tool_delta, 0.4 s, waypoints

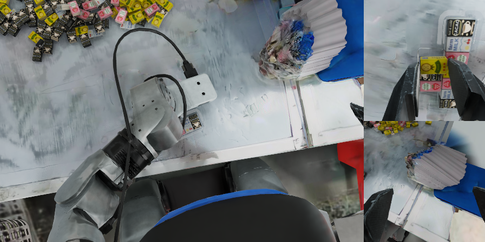R 285 617 140, -47 58 67, 82 0 57, 82. L -19 802 137, 15 99 5, 41 -2 -91, 26. Camera 834, 0 99 15, 100 0 0

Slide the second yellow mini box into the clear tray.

R500500500 L503499501499500505498
